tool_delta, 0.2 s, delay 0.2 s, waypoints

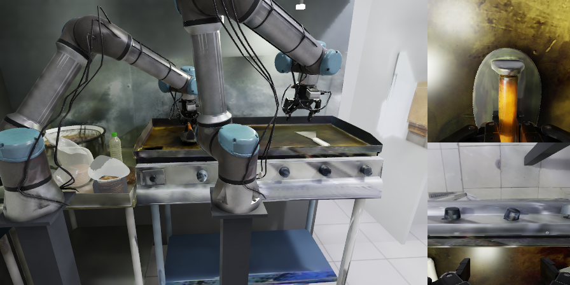R 363 292 1042, -1 97 22, -100 0 -6, 87. L -130 401 1290, -3 99 16, -98 0 -20, 23. Camera 465, 0 35 94, 100 0 0

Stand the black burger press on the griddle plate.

R500500500500500500501 L501500506499501500477
